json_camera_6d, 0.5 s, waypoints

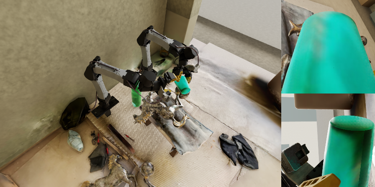R 178 -46 906, 94 -5 34, -22 68 70, 92. L 250 -69 978, -13 95 -29, -72 -29 -63, 71. Camera 1197, 0 -60 -80
{"right": {"position": [0.178, -0.046, 0.906], "rotation": [0.264, 0.731, -0.629, -0.216, 0.681, 0.700], "gripper": 0.092}, "left": {"position": [0.250, -0.069, 0.978], "rotation": [0.678, -0.124, -0.725, -0.723, -0.289, -0.627], "gripper": 0.071}}

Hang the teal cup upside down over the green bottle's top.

{"right": {"position": [0.178, -0.046, 0.906], "rotation": [0.265, 0.730, -0.630, -0.215, 0.682, 0.699], "gripper": 0.093}, "left": {"position": [0.237, -0.081, 0.956], "rotation": [0.661, -0.136, -0.738, -0.728, -0.356, -0.586], "gripper": 0.030}}
